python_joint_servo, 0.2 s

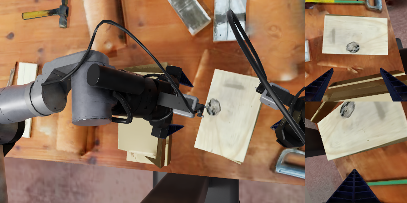R joints -52 -92 60 -98 -122 75 -133, 263 -313 126, -20 45 -87, 76 -49 -43, 0. L joints -87 36 -65 -96 95 68 114, 314 -102 178, -13 -47 -87, -98 21 3, 103. Camera 322 -210 804, 0 30 -95, 1 -95 -30
right.servo_j([-0.907, -1.608, 1.045, -1.710, -2.126, 1.300, -2.322])
right.gripper.move(0.000)
left.servo_j([-1.518, 0.635, -1.143, -1.682, 1.661, 1.181, 1.988])
left.gripper.move(0.103)

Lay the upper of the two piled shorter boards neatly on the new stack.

left.servo_j([-1.548, 0.608, -1.164, -1.654, 1.650, 1.185, 2.015])
